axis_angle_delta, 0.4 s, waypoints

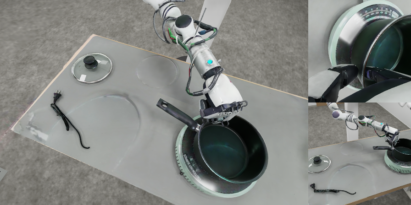R 634 190 131, 38 15 -91, 85 32 41, 4, tips -5 54 156, -4 83 158, -13 67 90, -30 69 81, -48 69 74. Camera 802 -5 559, -46 1 -89, -2 100 2

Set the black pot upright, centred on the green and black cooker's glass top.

position: -0.1 -0.1 -0.1; rotation: -0.05 0.89 -0.46 0.3; gripper: 4.1; thumb: 0.1 -0.8 0.2; index: 0.0 0.8 0.3
